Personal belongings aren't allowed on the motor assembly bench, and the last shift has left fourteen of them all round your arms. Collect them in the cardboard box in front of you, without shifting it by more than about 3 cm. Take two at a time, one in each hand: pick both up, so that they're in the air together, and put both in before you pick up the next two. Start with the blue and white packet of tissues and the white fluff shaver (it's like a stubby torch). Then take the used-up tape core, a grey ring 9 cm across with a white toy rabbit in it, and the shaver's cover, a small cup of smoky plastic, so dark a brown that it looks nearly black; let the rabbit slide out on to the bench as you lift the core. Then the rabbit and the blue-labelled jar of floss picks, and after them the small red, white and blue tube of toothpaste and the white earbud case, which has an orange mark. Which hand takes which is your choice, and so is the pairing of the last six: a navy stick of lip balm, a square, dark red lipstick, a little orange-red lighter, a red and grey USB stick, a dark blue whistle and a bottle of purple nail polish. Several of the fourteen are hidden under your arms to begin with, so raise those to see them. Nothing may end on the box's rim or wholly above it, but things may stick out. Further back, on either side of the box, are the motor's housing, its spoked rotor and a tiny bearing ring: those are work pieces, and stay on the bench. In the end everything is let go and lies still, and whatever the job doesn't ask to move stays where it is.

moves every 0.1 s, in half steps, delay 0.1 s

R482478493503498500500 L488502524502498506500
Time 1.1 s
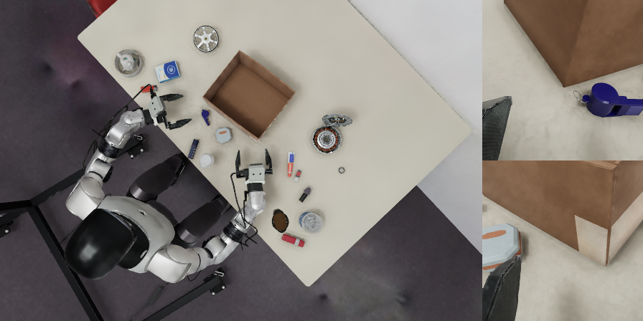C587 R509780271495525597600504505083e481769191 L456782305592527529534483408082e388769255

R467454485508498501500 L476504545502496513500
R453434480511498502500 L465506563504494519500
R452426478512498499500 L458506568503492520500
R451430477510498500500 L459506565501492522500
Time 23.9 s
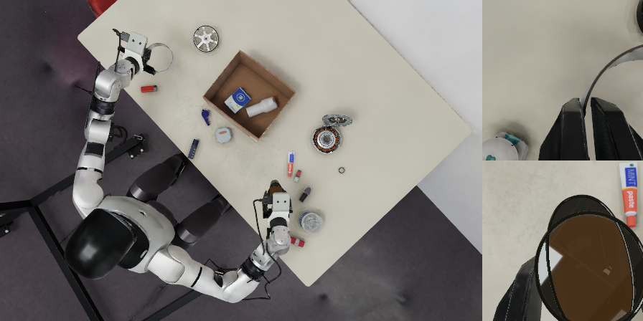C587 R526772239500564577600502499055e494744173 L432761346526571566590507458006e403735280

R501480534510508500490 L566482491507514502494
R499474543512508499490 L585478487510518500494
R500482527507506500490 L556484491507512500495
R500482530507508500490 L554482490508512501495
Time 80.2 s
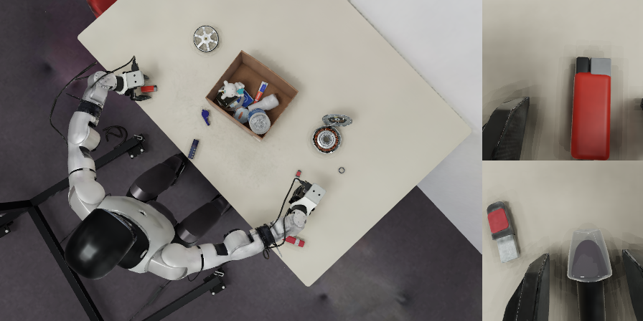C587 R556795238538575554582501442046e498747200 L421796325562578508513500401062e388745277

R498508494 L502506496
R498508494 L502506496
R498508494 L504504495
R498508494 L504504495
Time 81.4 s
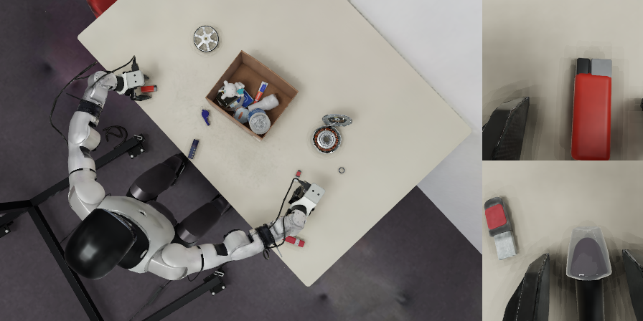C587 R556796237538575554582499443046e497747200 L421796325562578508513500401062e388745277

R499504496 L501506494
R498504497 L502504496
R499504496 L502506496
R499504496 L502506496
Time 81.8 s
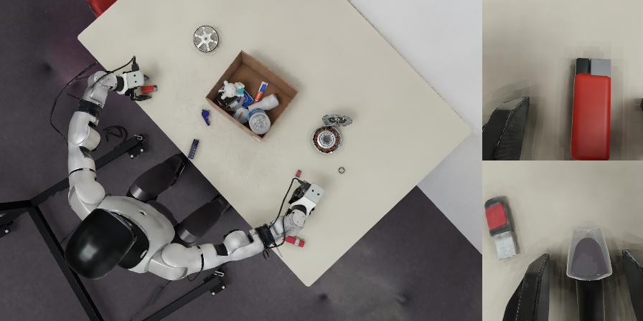C587 R556796237538575554583499444046e497747200 L421796325562578509513500401062e388745277

R499504496 L504504495
R499504496 L504504495
R498504497 L502506493
R498504497 L501506494
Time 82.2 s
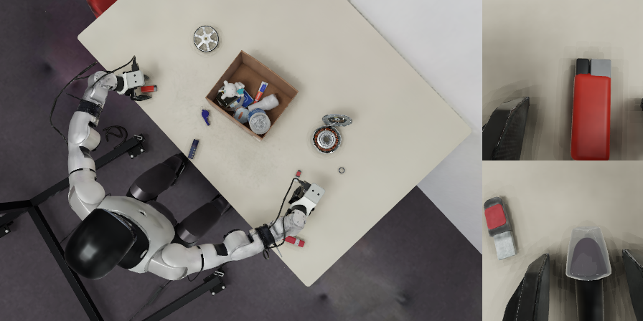C587 R556796237538575554582499443046e497747200 L422796325562578508513500401062e388745277

R498504497 L502504496
R499504496 L501506494
R499504496 L501506494
R498504494500502503460 L502506493500504503460
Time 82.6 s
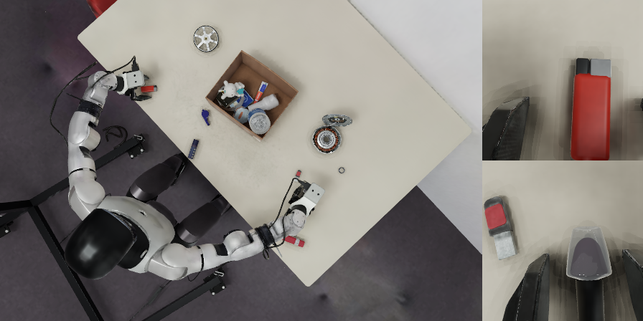C587 R556796237538575554582499443046e497747199 L422796325562578508513500401062e388745276

R496506495500500503460 L503508488500504503460
R496506495500500503468 L502508489498504501460
R496506495500500503475 L504508489496502501470
R496506495500502503475 L504508492496502501481
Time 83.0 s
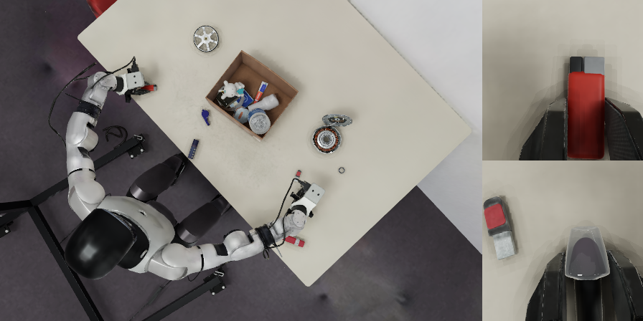C587 R556796237538575554582499443026e497747199 L421796325561578509512502401019e387745276

R496506495500502503475 L506508491497502502482
R500486500501500502490 L524482499496500498482
R502468503503498500490 L545458507495498494490
R501454514504496499490 L560440513496496488490
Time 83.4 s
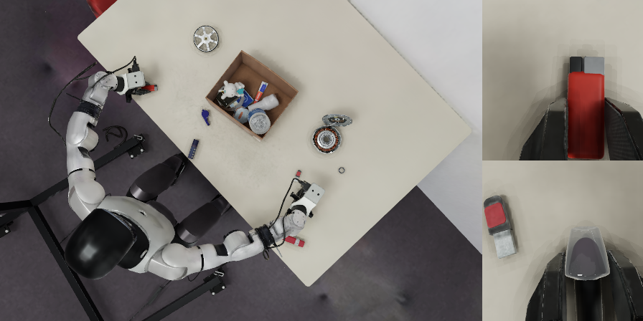C587 R556794237538576553583499444026e498747199 L424793326562578509514500401019e388744277

R497450527506494498490 L563440511495496486490
R494454532507494500490 L568444507495496486490
R495464524506494501490 L550464503496498491490
R492466526506494501490 L551468502496496491490
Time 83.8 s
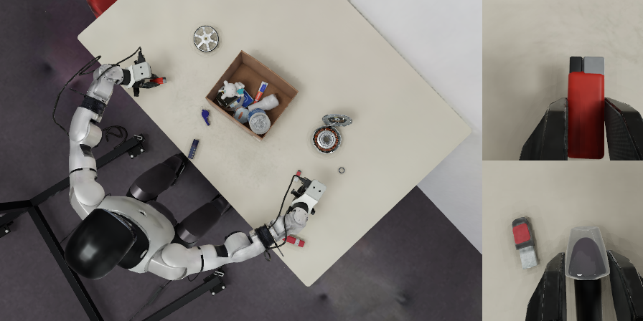C587 R556787242536574556585499447026e498746199 L434783328568573510517497401019e392740279

R487466532506494501490 L563464501497494490490
R482460543507494500490 L577454503496492488490
R488468534507496500490 L559466499497496492490
R483470535507494500490 L560470498496494491490
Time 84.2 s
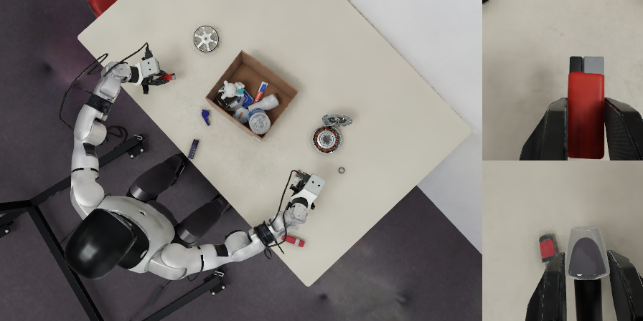C587 R553782247534573559586500450026e498745200 L444777329572569511521494402019e396738280

R480468540507494500490 L565470497496492491490
R474462549508492501490 L584460493496492488490
R480470537507494502490 L560470493498494491490
R479472533506494501490 L558474492497494492490
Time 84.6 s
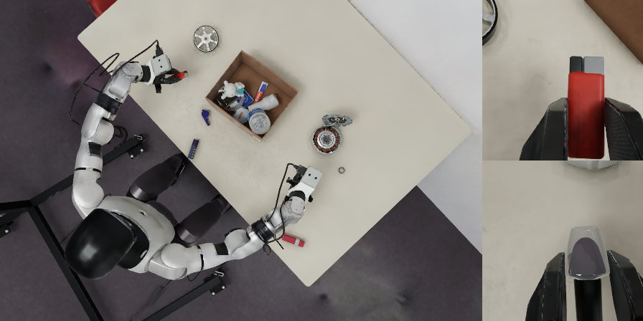C587 R550778253532571562588501453026e498744201 L454772329574565514527491404019e402737280

R475472536506494501490 L570468488498494491490
R470464547507492500490 L584462483497492490490
R479470535507494500490 L558470487497494492490
R477472532507494500490 L561468482497496492490
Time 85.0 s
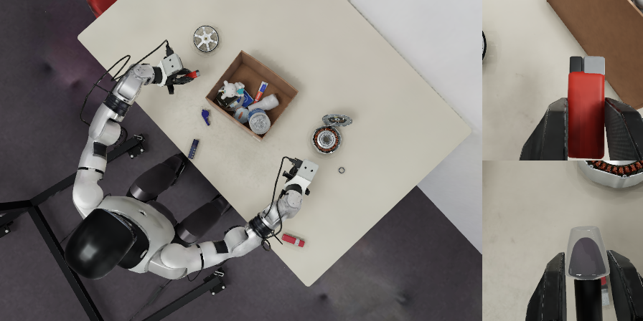C587 R546774258530570564590502456026e498744203 L464768327577562517532487406019e407736280

R472470536508494501490 L569466479498496491490
R466462545508492501490 L583464471497494490490
R477468532508494501490 L562472479498496494490
R475468531507494502490 L561472475498496494490
